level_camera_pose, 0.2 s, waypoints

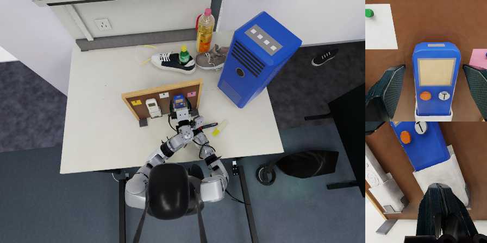R -8 904 343, -54 -16 83, 72 42 55, 0. L -23 807 364, -20 1 98, 98 1 20, 65. Camera 1004, -1 95 31, 100 1 0
R498726336446484583572542555000 L494702341480501598598501520065

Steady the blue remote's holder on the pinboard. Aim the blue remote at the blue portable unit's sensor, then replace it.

R497726337446485583573542555000 L494701343480500598598500520066
